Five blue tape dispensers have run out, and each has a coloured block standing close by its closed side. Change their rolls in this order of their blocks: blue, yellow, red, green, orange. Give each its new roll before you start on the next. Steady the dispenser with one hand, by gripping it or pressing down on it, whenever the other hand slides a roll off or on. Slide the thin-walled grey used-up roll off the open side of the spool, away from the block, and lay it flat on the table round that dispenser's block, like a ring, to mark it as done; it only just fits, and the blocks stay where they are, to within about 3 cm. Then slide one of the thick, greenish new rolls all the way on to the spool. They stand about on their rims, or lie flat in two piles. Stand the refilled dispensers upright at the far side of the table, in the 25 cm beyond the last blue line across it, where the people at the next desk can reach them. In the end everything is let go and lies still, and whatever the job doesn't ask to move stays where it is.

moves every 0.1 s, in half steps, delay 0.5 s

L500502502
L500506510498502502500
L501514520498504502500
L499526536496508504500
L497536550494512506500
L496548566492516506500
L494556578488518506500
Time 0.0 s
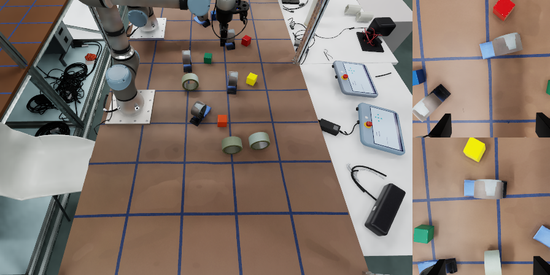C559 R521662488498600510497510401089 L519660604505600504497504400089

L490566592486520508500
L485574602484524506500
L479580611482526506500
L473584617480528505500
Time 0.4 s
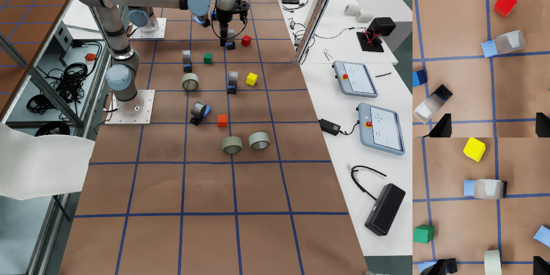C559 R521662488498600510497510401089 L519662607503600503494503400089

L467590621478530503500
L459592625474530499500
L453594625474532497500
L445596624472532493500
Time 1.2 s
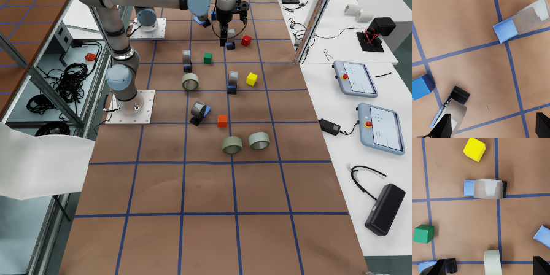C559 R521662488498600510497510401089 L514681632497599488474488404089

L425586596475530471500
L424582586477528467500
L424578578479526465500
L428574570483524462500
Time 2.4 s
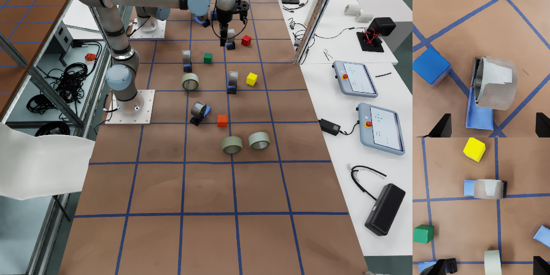C559 R521662488498600510497510401089 L490711667517590459436479427089

L474524517503508476500
L480518513503506480500
L486512508504504486500
L490508506502502490500
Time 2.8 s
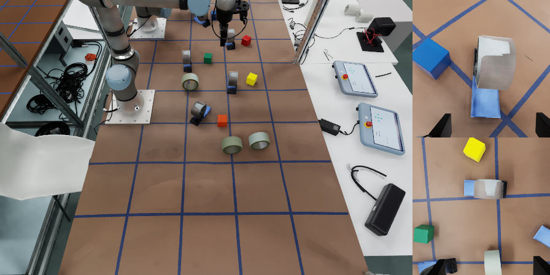C559 R521662488498600510497510401089 L484717671528586457428489431089

L494504502
L498502502
hold
hold
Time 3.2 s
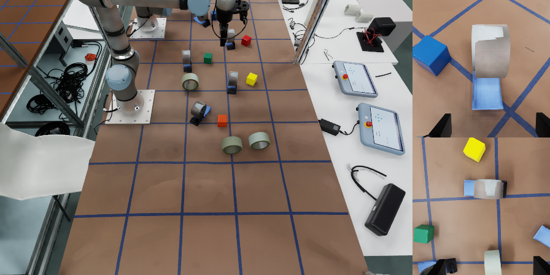C559 R521662488498600510497510401089 L480720674536583456425497434089

hold
hold
L504510494
L508518490
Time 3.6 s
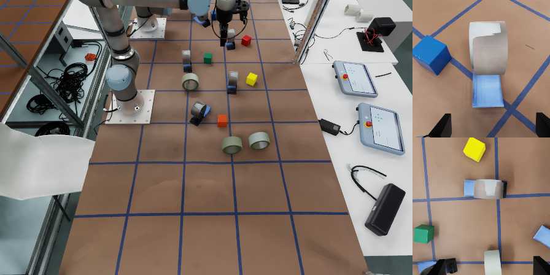C559 R521662488498600510497510401089 L479721674538582457425500434089

L514528486
L516534482
L517536480
L519538479
L519538479
L519538479
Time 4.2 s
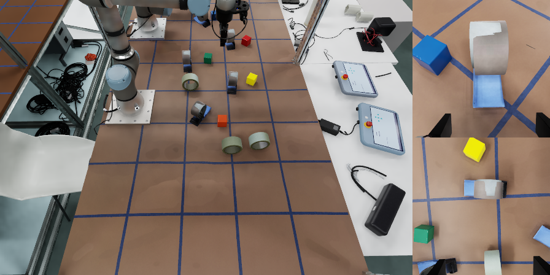C559 R521662488498600510497510401089 L480722674538582457425500434089

L519538479
L519538479
L519538479
L519540477
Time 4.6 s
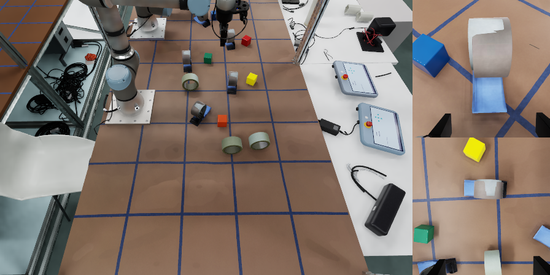C559 R521662488498600510497510401089 L482726672538582457425500434089

L517536480
L515534480
L516532482
L514530484
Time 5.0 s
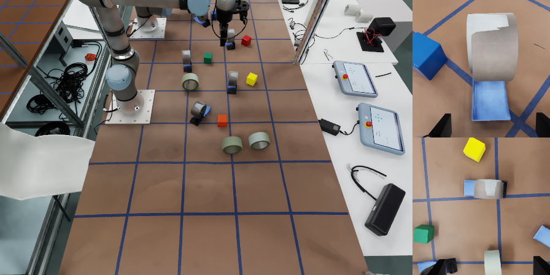C559 R521662488498600510497510401089 L484730670538582457425500434089

L514528486
L512524486
L510520490
L506514492
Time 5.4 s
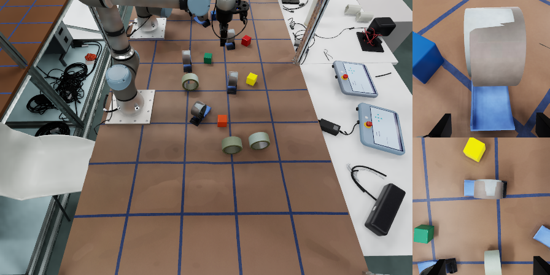C559 R521662488498600510497510401089 L486735667538582457425500434089

L504510494500500502460
L504506494500500502460
L502506496500500502460
L502504496
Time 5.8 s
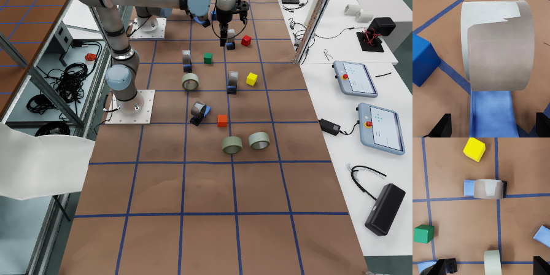C559 R521662488498600510497510401089 L488738666538582457425500434089

L502504498500500500460
L500504498500500500460
L500502498500500500460
L500502498500500500460
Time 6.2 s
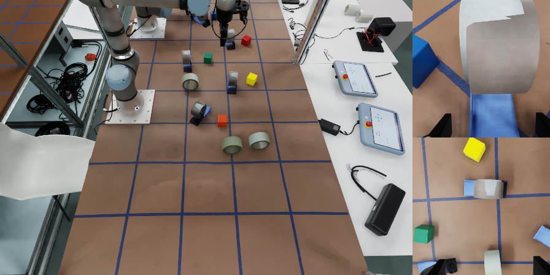C559 R521662488498600510497510401089 L489739665538582457425500434072

L500490498500500500460
L500480498
L500470498
L500462500
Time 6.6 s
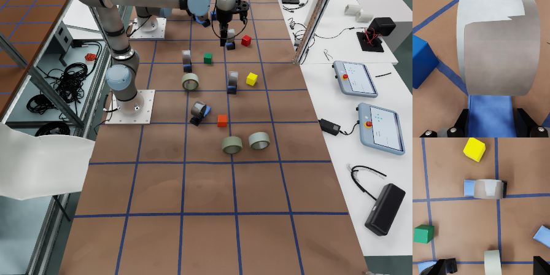C559 R521662488498600510497510401089 L489740665538582457425500434054

L500458502
L500458502
L498456506
L496454508
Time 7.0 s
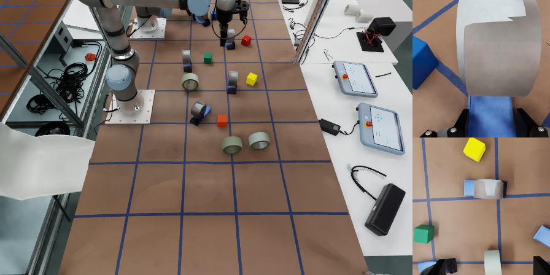C559 R521662488498600510497510401089 L489739664538582457425500434054

L494454510
L492452512
L494464510
L496474508
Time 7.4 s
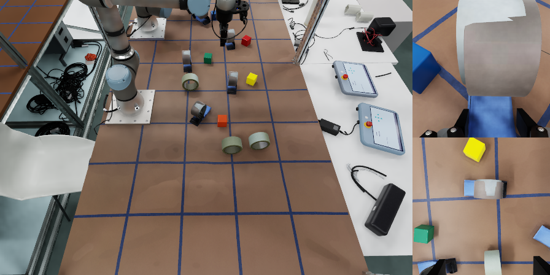C559 R521662488498600510497510401089 L489735664538582457425500434054

L498484506
L498490504
L500494504
L500496504
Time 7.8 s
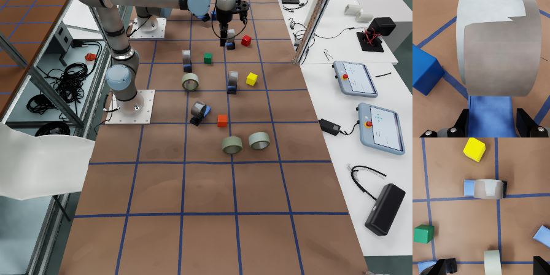C559 R521662488498600510497510401089 L488729665538582457425500434054

hold
hold
hold
hold
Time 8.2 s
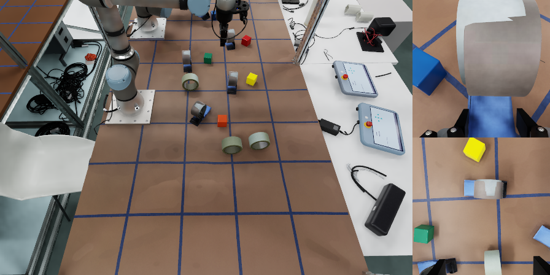C559 R521662488498600510497510401089 L488727665538582457425500434054

hold
hold
L504500500
L514494506500504502490
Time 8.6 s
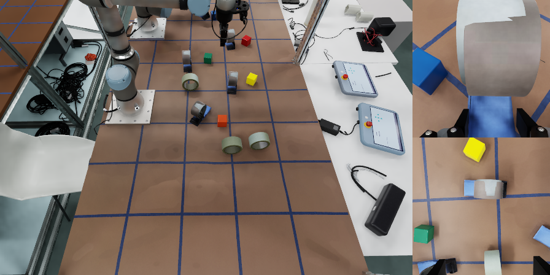C559 R521662488498600510497510401089 L488727666538582457425500434054

L532486511500510502490
L557476518498518502490
L583468520498526502490
L613460521498532504490
L640456514498540504490
L668452501500544504490
L694452483500550506490
L713454460500552506490
L728458432500556506490
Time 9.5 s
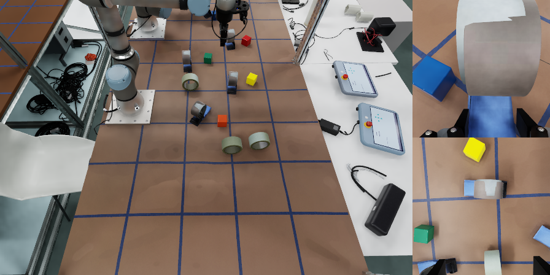C559 R521662488498600510497510401089 L494724668535582455421500439054

L737464400500558506490
L684476411500544504490
L681482385500544504490
L676486361500546504490
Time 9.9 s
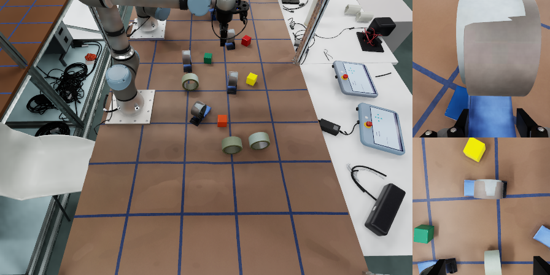C559 R521662488498600510497510401089 L512718669525582449411498454054

L682490331500548504490
L640494358500538504490
L634498340502540504490
L621502329502538504490
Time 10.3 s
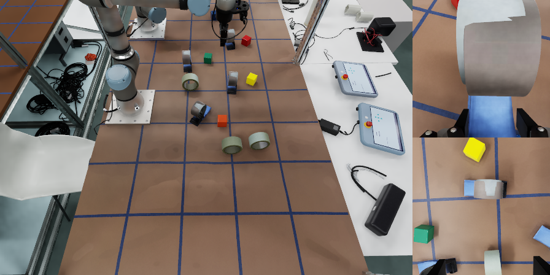C559 R521662488498600510497510401089 L541713659510583445403496477054

L615504315502540504490
L603506309502538504490
L585508320502534504490
L564508344502528502490
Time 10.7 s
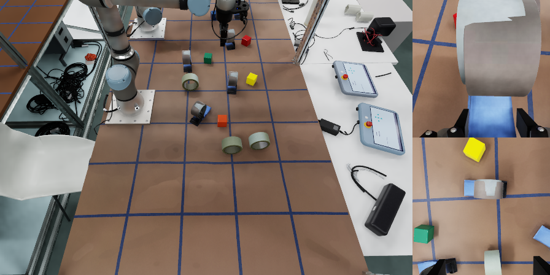C559 R521662488498600510497510401089 L561712642499583444400495494054

L543508381500522502490
L526506421500514502490
L513506454500508502490
L505504476
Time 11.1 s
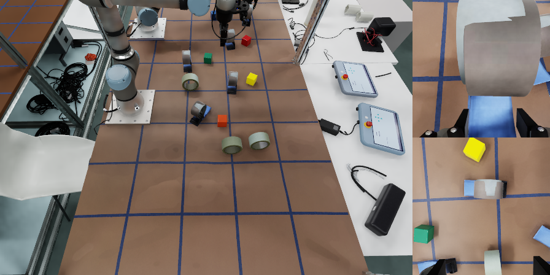C559 R521662488498600510497510401089 L573712624490584446401493508054

L502504488
L500502494
L500502496
hold
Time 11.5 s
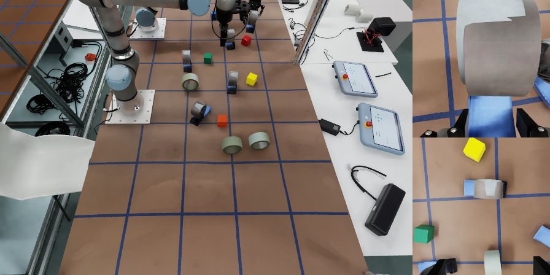C559 R521662488498600510497510401089 L580713608484584448402493518054

hold
hold
hold
hold
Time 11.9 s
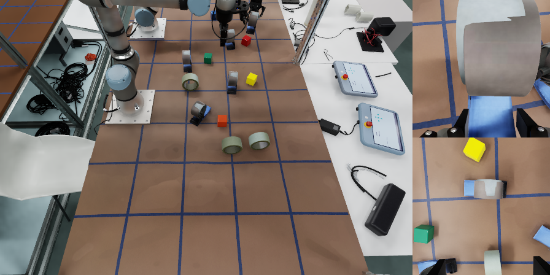C559 R521662488498600510497510401089 L580713606483584448402492519054

hold
R502500502
R508502504500494498500
R518506510498486494500
R532508515496474492500
R547512523494464488500
R559516530492454484500
R571520540489444480500
R581522550487434478500
R592526562485426474500
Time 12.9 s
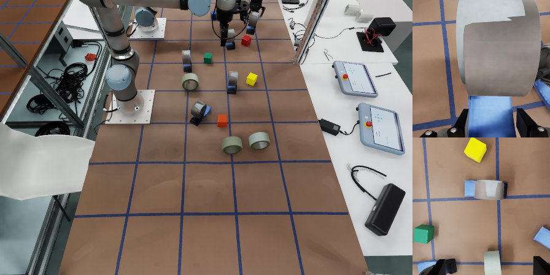C559 R522663488499600509499509400089 L580713606483584448402492519054

R598528571483418472500
R604530583481412470500
R609532595477406469500
R611534607475400469500
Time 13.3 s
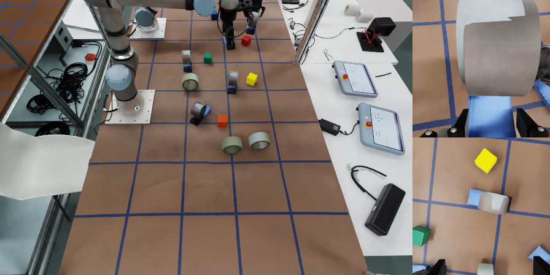C559 R529664492503600506517506402089 L580713606483584448402492519054

R611536619471396467500
R608538629469394467500
R604540639465394465500
R598540649463392465500
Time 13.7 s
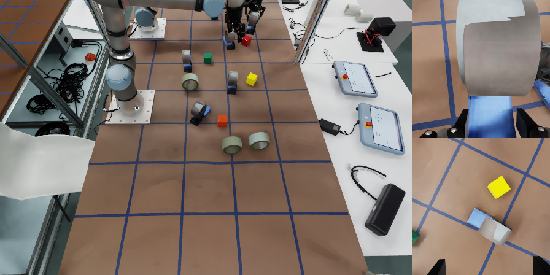C559 R540668500513599503548496412089 L580713606483584448402492519054

R590540658461394463500
R582540664459394463500
R573540670457396463500
R561540672455400463500
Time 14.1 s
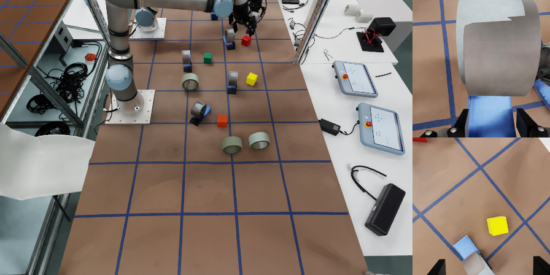C559 R553672513526597500578479441089 L580713606483584448402492519054

R551538673453402463500
R539538673453408463500
R529536669453412463500
R518536664455418463500
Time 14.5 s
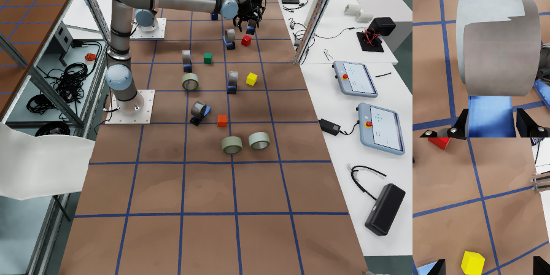C559 R566678534542591500590458491089 L580713606483584448402492519054

R508534658455424465500
R500532648457430467500
R494530638459436469500
R489528626463442471500
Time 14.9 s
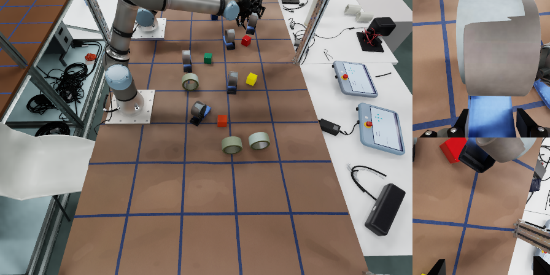C559 R572682554555584503578448534089 L580713606483584448402492519054

R487526612465450473500
R485524596469458477500
R484520580475464481500
R486516564480472485500
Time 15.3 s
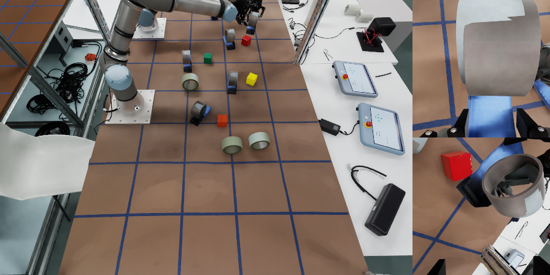C559 R573686571564577507558447562089 L580713606483584448402492519054

R489512546486480488500
R493508530492488492500
R496504518496494496500
R498502508
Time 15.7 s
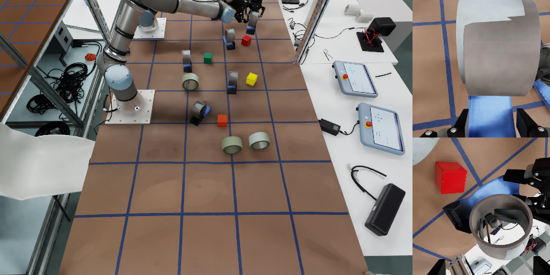C559 R572689585570571511536452580089 L580713606483584448402492519054

R500500504
hold
hold
hold
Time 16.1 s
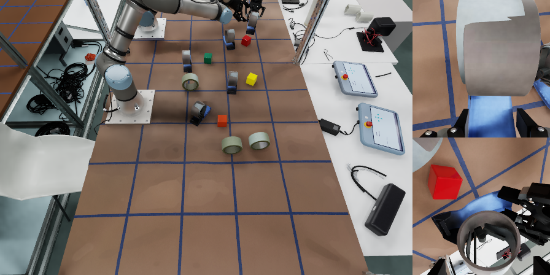C559 R570690591572568513526456586089 L580713606483584448402492519054

R508508500500498498500
R516516500502498496500
R522520501
R528524501
R528524501
R528524503
R528524503
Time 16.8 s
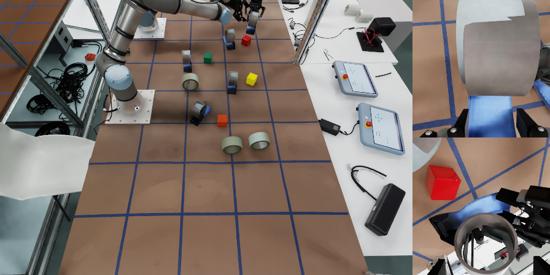C559 R570691592573567513525456587089 L580713606483584448402492519054

R528526503
R530526503
R530526503
R528524503
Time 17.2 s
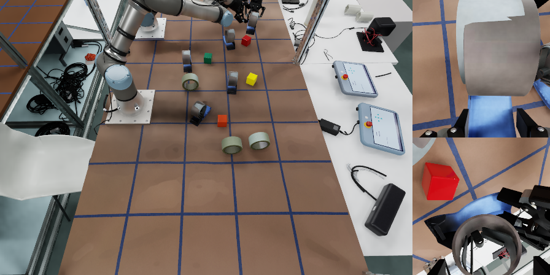C559 R573693592574566514523455586089 L580713606483584448402492519054

R524520503
R520516501
R516514502
R512510500
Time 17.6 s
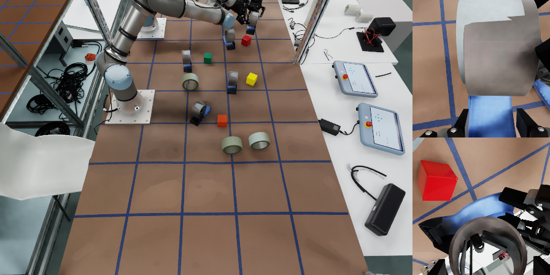C559 R576696593574566514523455586089 L580713606483584448402492519054

R510508500
R506506500
R506506498
R504504498500500502460
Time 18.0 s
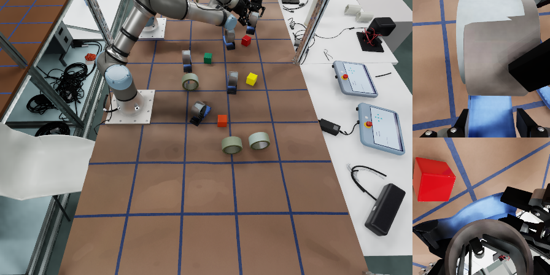C559 R579699593574566514523455586089 L580713606483584448402492519054

R504504498500500502460
R504504498500500502460
R504504498
R502504498500500500460
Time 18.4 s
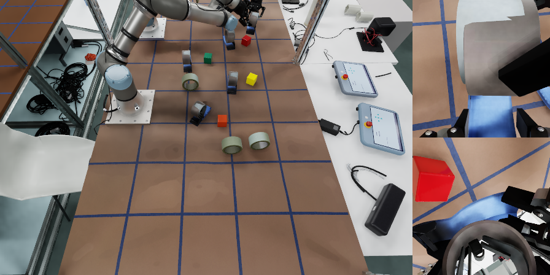C559 R580700594574566514523455586089 L580713606483584448402492519054

R502506498500500500460
R502504498500500500460
R502504498500500500460
R492500500
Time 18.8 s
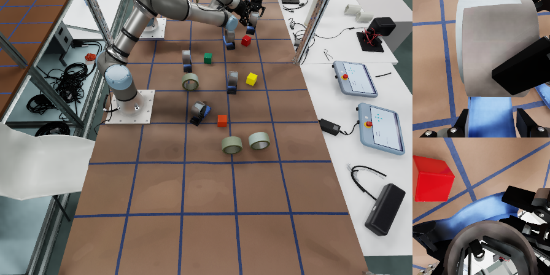C559 R581700594574566514523455586081 L580713606483584448402492519054

R482496502
R472494505
R462494507
R456492509
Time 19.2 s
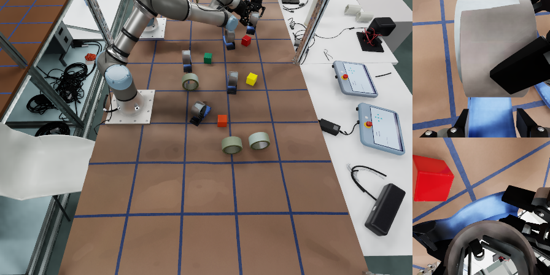C559 R581700594574566514523455586080 L580713606483584448402492519054

R456492509
R454492509
R454494509
R454494511
R456494511
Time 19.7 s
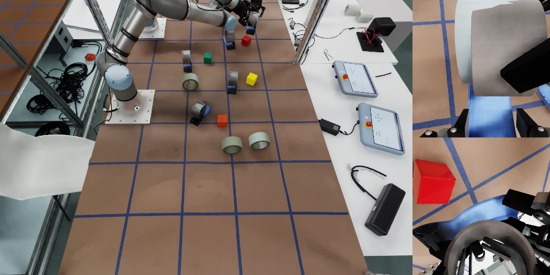C559 R578700594574566514523456587080 L580713606483584448402492519054

R462484509
R470474507
R476466505
R480460503
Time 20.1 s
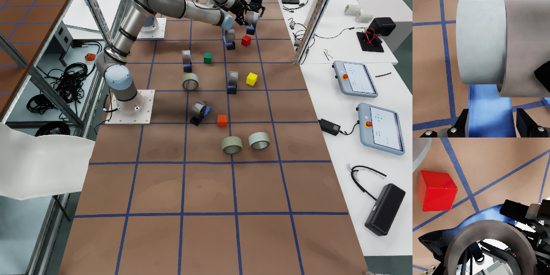C559 R573699595574566514523455587080 L580713606483584448402492519054

R482458508
R482458512
R482458518
R483458522
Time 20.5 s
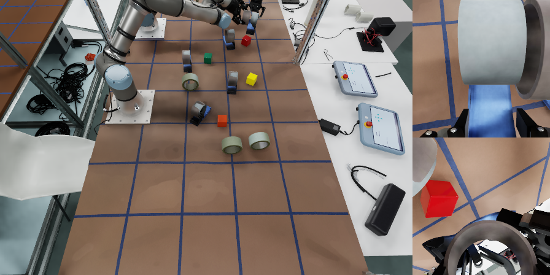C559 R569698596574566514523455587080 L580713606483584448402492519053

R483458524
R483458526
R483458526
R483458526
